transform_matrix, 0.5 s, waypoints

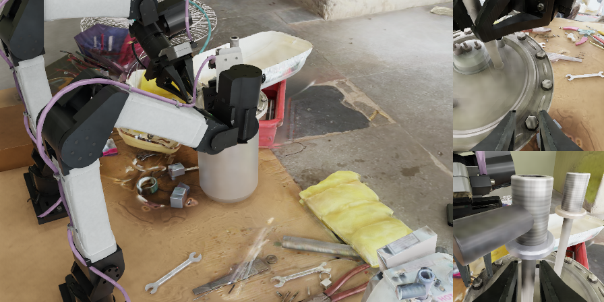R 354 34 299, 24 97 -4, 97 -24 5, 17. L 305 89 254, 21 -81 -55, -97 -25 -2, 19. Camera -86 -905 859, 35 74 -58, 90 -44 0
right matrix: -0.041 0.970 0.238 0.354 0.056 -0.236 0.970 0.034 0.998 0.053 -0.045 0.299; gripper: 0.017
left matrix: 0.123 -0.969 0.213 0.305 -0.536 -0.245 -0.808 0.089 0.835 -0.015 -0.550 0.254; gripper: 0.019

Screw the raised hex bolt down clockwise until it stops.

right matrix: -0.038 0.970 0.242 0.354 0.057 -0.239 0.969 0.033 0.998 0.050 -0.046 0.297; gripper: 0.000
left matrix: 0.324 -0.796 0.511 0.307 -0.426 -0.605 -0.673 0.090 0.845 0.000 -0.535 0.267
